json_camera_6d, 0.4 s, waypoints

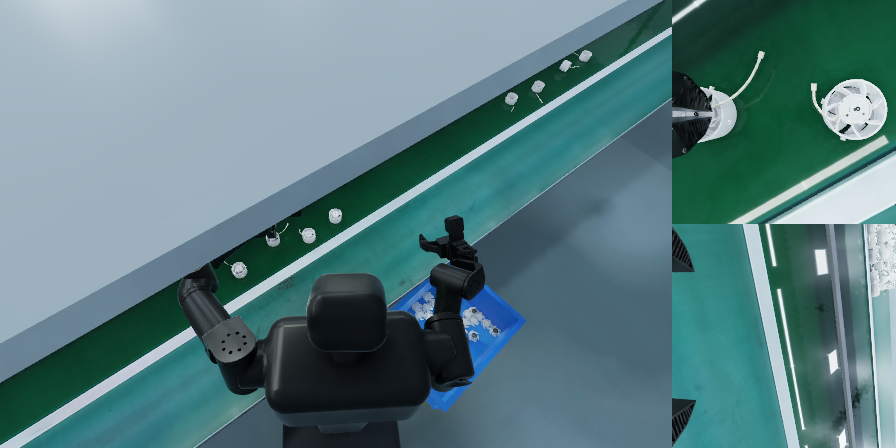R 337 25 1349, -24 -38 89, 95 -28 14, 94. L -240 40 1455, -1 52 86, 6 85 -52, 4. Camera 1308, 1 -52 -85
{"right": {"position": [0.337, 0.025, 1.349], "rotation": [-0.202, -0.881, -0.428, 0.948, -0.285, 0.139], "gripper": 0.094}, "left": {"position": [-0.240, 0.040, 1.455], "rotation": [0.998, -0.044, 0.035, 0.056, 0.854, -0.517], "gripper": 0.004}}

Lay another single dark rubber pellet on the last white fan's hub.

{"right": {"position": [0.337, 0.025, 1.349], "rotation": [-0.202, -0.881, -0.428, 0.948, -0.285, 0.139], "gripper": 0.094}, "left": {"position": [-0.227, 0.041, 1.430], "rotation": [0.998, -0.047, 0.036, 0.059, 0.854, -0.517], "gripper": 0.016}}
